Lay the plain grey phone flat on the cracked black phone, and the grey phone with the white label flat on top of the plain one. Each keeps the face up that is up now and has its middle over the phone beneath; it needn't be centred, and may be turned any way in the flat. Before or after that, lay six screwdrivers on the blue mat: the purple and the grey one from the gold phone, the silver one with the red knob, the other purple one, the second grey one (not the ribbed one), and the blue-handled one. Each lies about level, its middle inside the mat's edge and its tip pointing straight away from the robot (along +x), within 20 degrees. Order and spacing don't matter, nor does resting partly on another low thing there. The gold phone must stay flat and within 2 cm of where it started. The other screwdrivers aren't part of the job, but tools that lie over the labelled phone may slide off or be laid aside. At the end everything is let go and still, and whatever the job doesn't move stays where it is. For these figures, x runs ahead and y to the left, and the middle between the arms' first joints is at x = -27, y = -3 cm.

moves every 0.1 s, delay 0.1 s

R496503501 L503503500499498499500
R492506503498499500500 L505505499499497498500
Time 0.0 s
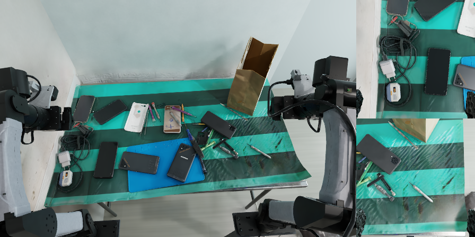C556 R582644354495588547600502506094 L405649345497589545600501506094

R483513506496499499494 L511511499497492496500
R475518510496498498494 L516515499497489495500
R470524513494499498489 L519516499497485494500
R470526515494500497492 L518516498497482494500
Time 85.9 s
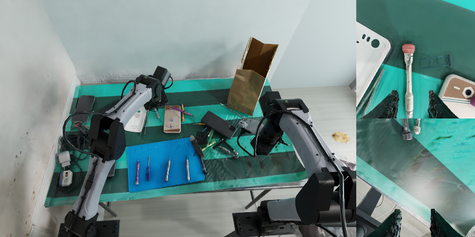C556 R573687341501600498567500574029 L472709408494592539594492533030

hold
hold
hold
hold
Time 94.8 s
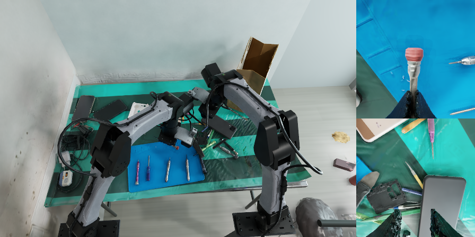C556 R526692385482597515550496586029 L489710357496600493471492405006

R460503532505496506500 L508462473498521492495
R466504522504496505500 L508462475498518492495
R466505521504496505500 L508462474498519492495
R465505522504496506500 L508462474498520492495
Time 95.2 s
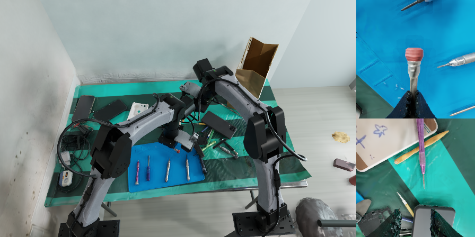C556 R517693393478596519548493588029 L491710354496599490458490410006

R461505529505496506500 L507462472497521492495
R460509527505495506500 L508463468496525491495
R461512524504495505500 L509463466495528490495
R466515518503496505500 L509464463495530489495
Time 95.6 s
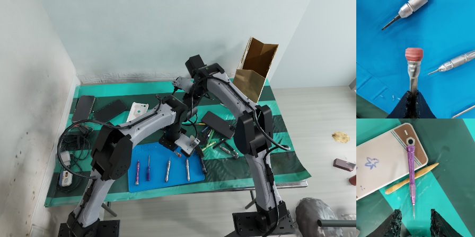C556 R508694403473593524545490589029 L493710350497599487443488419006

R470516515503496504500 L510465463495532488495
R479518507500497503500 L510467463495532488495
R482516506500498503500 L511468465495532487495
R486513503500498503500 L511471465495532486495
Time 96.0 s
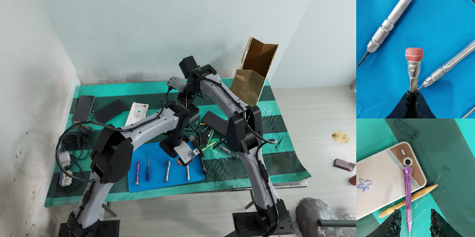C556 R502699407472593525544489589029 L494711343497598482423486438006

R487511502501498502500 L512473466495532485495
R487509502501498503500 L513478469496530485495
R487511501501498502500 L515480474497526484495
R488511500 L513478480499520485495
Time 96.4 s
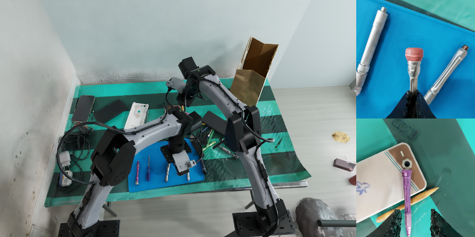C556 R502700408471592525544489589029 L495714335496597475409486461006

R489512499 L512478486500514487495
R489513498 L512477489501510488495
R489514498 L512477490501508488495
R489514497 L511475490501506489495
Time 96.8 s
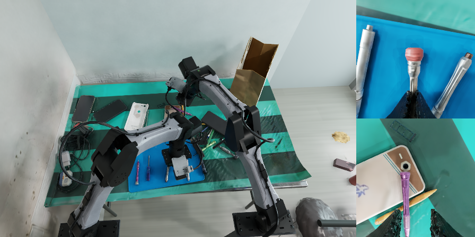C556 R501700408471592526544489589029 L496717333497597474405489471006

R490514497 L510478490500505490495
R490515497 L510481490500504491495
R490514497 L510483490500504492495
R490514497 L510486490499504492495
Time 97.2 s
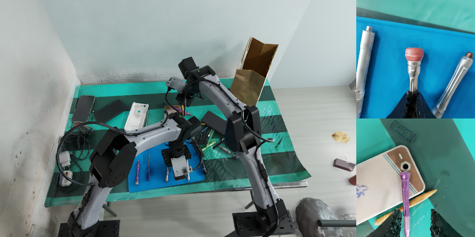C556 R501701408471592526543489589029 L496717333499597475404491472006

R491512497 L510488490499504492495
R493509498 L510488490499504492495
R496505500 L510488490499504493495
R497505500 L510488490499504493495
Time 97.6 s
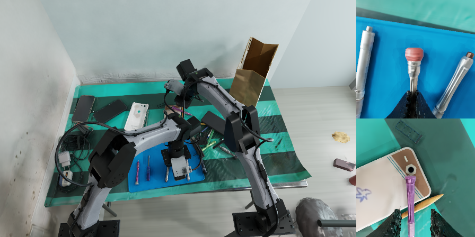C556 R499703407470592525542489590029 L496717333499597475404492472006

R498505500 L510488490499504493495
R499504499 L510488490499504493495
R499502499 L510488490499504493495
L510488489499504493495
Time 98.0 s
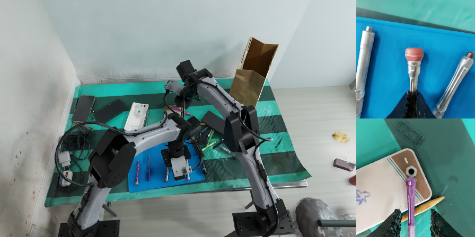C556 R499704407470592525542490590029 L496717333499597475404492473006

L510488490499503493495
L510488490499503493495
L510488490499503494495
L510488490499503494495
L510488490499503494495
L510488490499503494495
L508493494499503494495
L505498499499503494495
L505497498499503494518
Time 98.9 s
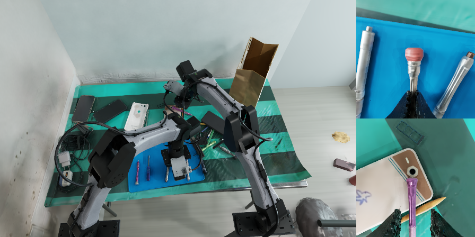C556 R499704407470592524542490590029 L496717333500597475404493473006

L506497498500504494518
R500501500 L506489497500504495514
R500503500 L506479496500504495500
R500509500 L506466496500504495500
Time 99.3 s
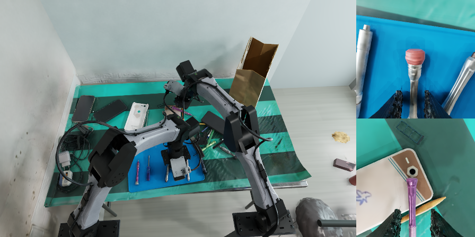C556 R499704407470592524542490590029 L496719333501597475404494473023

R501514500 L506454496500504495500
R501516499 L500446495500501496500
R500513501 L490443493500499498500
R499508503 L473447489499494500510
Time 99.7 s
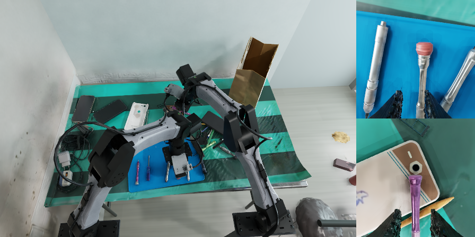C556 R499710406471593522542491590029 L498715335502597476404495473023

R498503504503499502500 L463444491502489500510
R498500504503499502500 L460445492503487500506
R499499503 L455452491503485501540
R499499503 L453461491503484502540
